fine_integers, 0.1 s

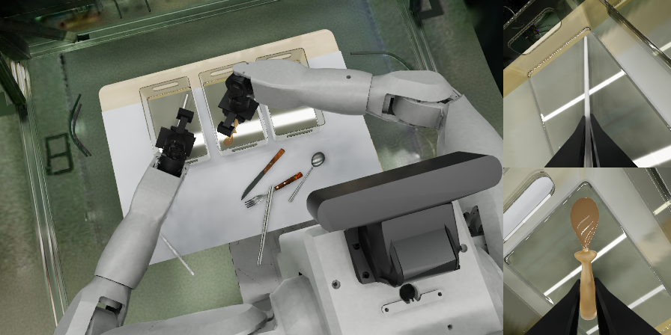R 508 101 37, -16 13 -98, 64 77 0, 17. L 526 286 34, 67 -8 -74, -46 -83 -33, 6. Camera 144 148 1124, 19 -5 -98, -26 -97 0
50784,10063,3717,-9974,-27658,-1071,1734,52588,28622,3426,-26724,8598,-10623,557

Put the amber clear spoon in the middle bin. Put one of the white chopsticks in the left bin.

50935,10123,3496,-9884,-27677,-1021,0,52990,28603,3255,-26517,8522,-10890,0
